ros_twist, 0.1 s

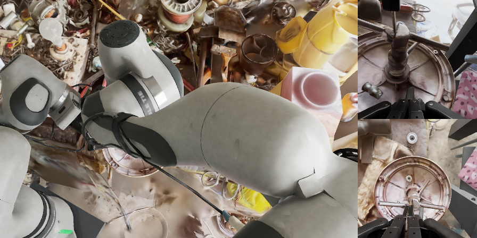R 314 208 145, -5 -1 -100, -97 -25 5, 3. L 271 251 29, 2 -71 -70, -96 -21 19, 0. Camera 46 -60 1013, 35 19 -92, 48 -88 0

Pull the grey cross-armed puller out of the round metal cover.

right_twist: {linear: {x: 0.017, y: 0.000, z: 0.031}, angular: {x: 0.00, y: 0.00, z: 0.00}}
right_gripper: {position: 0.000}
left_twist: {linear: {x: 0.000, y: 0.000, z: 0.000}, angular: {x: 0.00, y: 0.00, z: 0.00}}
left_gripper: {position: 0.000}
